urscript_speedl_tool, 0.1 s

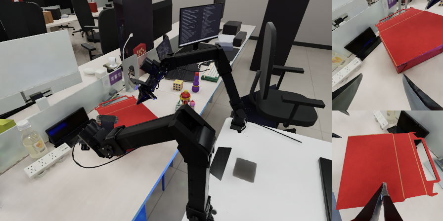R -134 526 786, -57 76 -32, -50 -1 87, 0. L -243 546 548, -32 56 76, 95 25 21, 87. Camera 688, 0 59 81, 100 0 0

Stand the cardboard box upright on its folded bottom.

speedl(in_tool([-0.262, -0.061, -0.053, 0.07, 0.19, -0.08]), a=5) # right
rq_move(255) # right
speedl(in_tool([-0.002, -0.209, 0.076, -0.52, 0.24, 0.98]), a=5) # left
rq_move(0) # left
